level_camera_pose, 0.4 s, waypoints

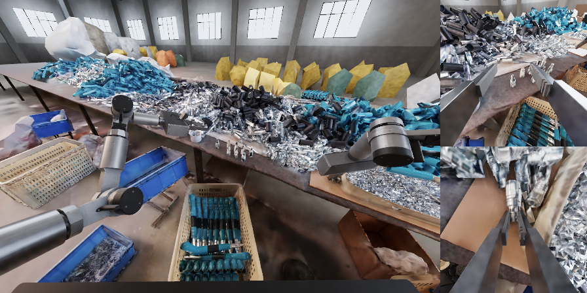R 446 423 415, 23 90 37, 97 -24 -3, 11. L -78 303 612, 83 34 45, 47 0 -88, 49. Base. Camera 449, 0 56 83, 100 -1 0
R611606354523590537597476497011 L481576403583534545547500412049 B500500500

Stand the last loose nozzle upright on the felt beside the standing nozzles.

R611600353522591535597477497000 L481576403583534545547500412050
